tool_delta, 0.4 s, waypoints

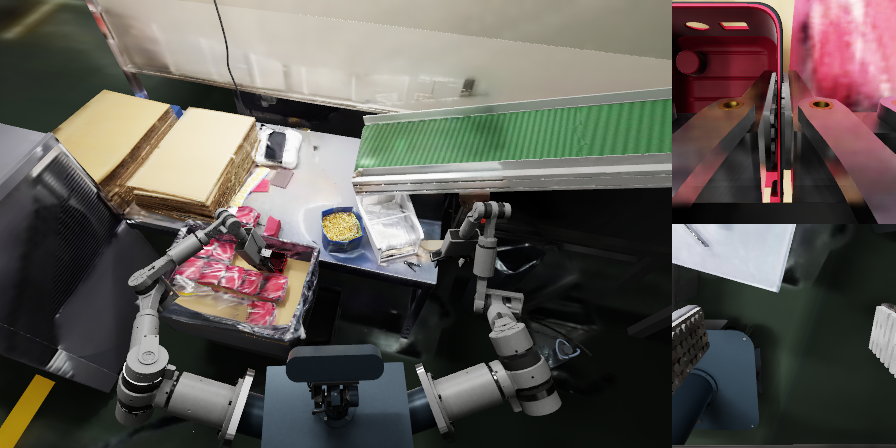R 380 1181 622, -3 100 0, 100 3 4, 81. L -255 1256 649, 33 94 -9, -23 -1 -97, 2. Camera 1311, -1 83 56, 100 1 0

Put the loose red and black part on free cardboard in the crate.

R500500500500500500500 L498500509500500501516
